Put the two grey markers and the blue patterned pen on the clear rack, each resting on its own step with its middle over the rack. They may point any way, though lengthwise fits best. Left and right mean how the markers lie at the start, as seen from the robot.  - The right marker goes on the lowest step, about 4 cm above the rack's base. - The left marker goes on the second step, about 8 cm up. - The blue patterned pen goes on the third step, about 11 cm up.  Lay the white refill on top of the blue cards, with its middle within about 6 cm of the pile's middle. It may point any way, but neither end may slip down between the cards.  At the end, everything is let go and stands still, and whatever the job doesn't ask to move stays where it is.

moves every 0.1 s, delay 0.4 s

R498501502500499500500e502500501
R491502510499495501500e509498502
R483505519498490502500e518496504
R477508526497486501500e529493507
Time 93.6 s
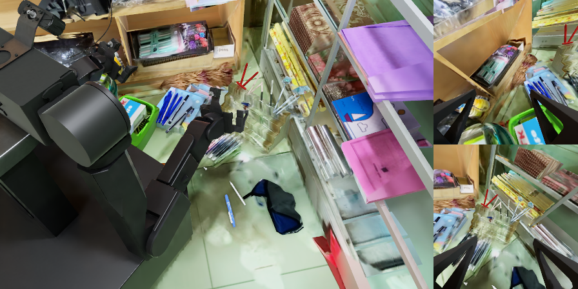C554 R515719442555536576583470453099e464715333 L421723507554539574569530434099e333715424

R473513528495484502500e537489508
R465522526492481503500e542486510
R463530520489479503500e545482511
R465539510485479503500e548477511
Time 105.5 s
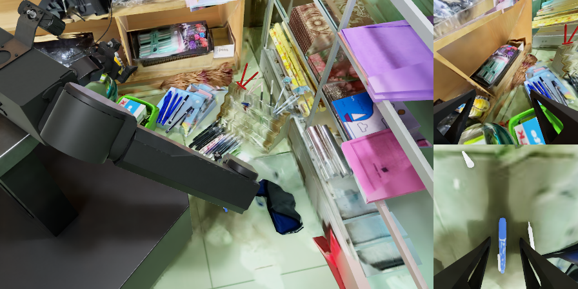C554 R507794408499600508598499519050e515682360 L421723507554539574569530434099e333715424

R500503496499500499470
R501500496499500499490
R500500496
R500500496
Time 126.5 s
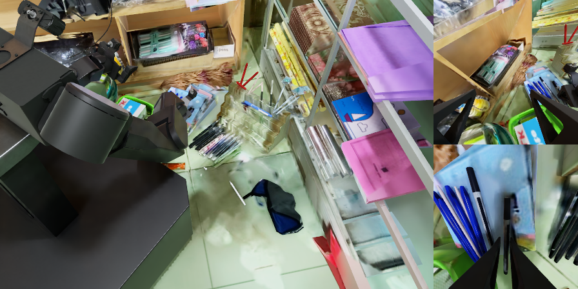C554 R464781483503593536575522437011e473701400 L421723507554539574569530434099e333715424

R501502499
R498493502500499497500
R495483506501499495500
R494477505500499493500
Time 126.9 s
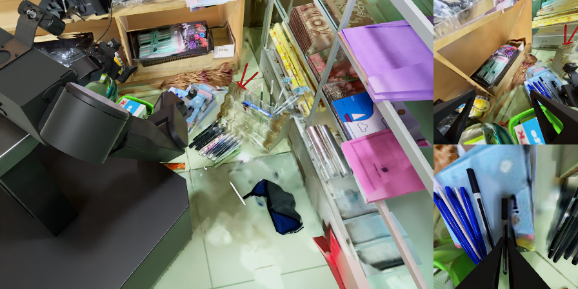C554 R465781483503593536574522437009e473700400 L421723507554539574569530434099e333715424

R494475503499500491500
R501482502501503495500
R506487502503505500500
R517489497503510502500
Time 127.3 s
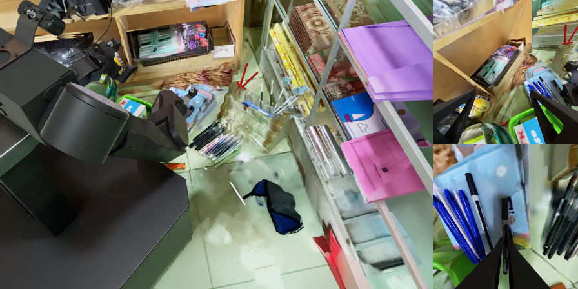C554 R466778482510594533574515434009e473700400 L421723507554539574569530434099e333715424

R525490493504514503500
R527490491504517504500
R525491489504518505500e510504485
R525491490505517505500e509504486
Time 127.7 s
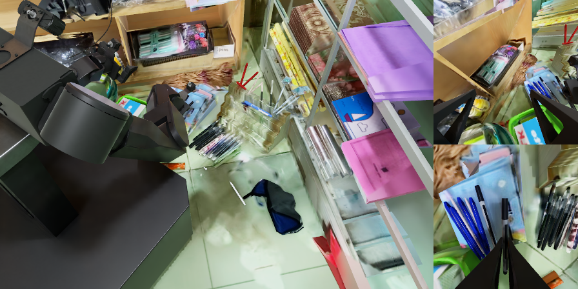C554 R469772482517593533568513428009e474700399 L421723507554539574569530434099e333715424

R530489491505517504500
R529494488504518505500
R525500486504518505500
R526504484504518505500
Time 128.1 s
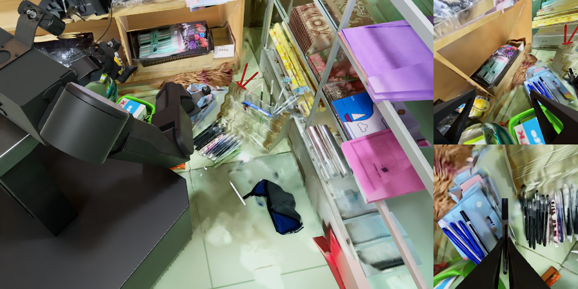C554 R480769479520592533550520415009e477702395 L421723507554539574569530434099e333715424

R527506482503519505500
R529507482503519504500
R528508482504519505500
R526510481503519506500
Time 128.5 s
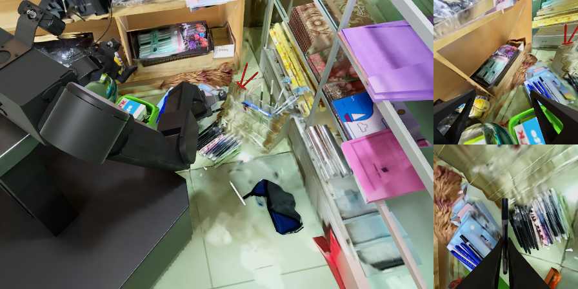C554 R494766474524591533522528407009e479704389 L421723507554539574569530434099e333715424

R526513479502518506500
R525513481502518506500
R525512482502519506500
R513509489501511504500
